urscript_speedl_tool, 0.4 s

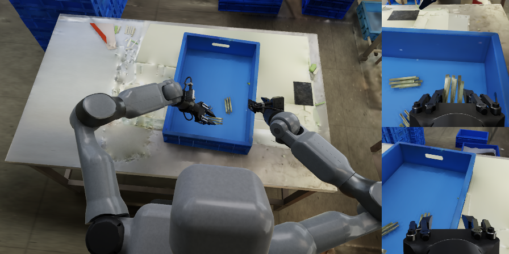R 293 1080 628, -13 67 73, 99 1 17, 58. L 118 1173 571, 69 72 -4, -6 -1 -100, 37. Camera 1282, 1 91 42, 100 -1 0

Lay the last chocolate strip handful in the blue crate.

speedl(in_tool([-0.001, 0.000, 0.000, 0.00, 0.00, 0.00]), a=5) # right
rq_move(91) # right
speedl(in_tool([-0.069, 0.001, 0.073, 0.01, 0.00, 0.00]), a=5) # left
rq_move(204) # left
